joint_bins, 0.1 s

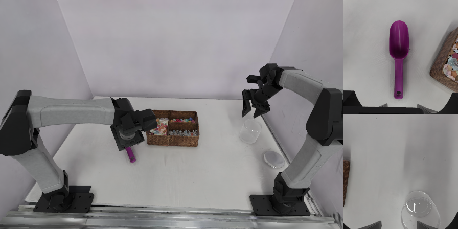R joints 1 95 84 -57 -11 0, 346 -367 153, 37 19 -91, 9 -98 -17, 59. L joints -63 94 74 -70 -35 -93, 186 171 120, 52 26 -81, 48 -87 3, 50. Camera -250 2 678, 75 0 -66, 1 -100 1

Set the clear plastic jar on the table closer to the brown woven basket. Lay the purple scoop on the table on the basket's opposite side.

128 128 128 128 128 128 207 128 128 128 128 128 128 173
